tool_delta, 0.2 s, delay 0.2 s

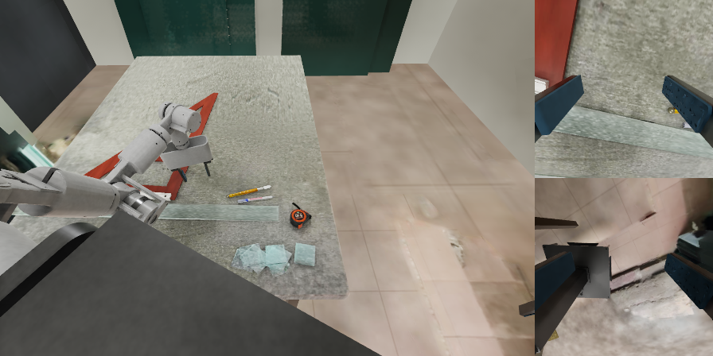R 562 557 114, -1 100 4, 89 3 -46, 94. L -273 731 654, 3 99 12, 96 -6 26, 82. Base. Head 29 48. Camera 814, 0 75 66, 100 0 0

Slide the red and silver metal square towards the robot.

R500500500 L526311504510495416501 B500500500
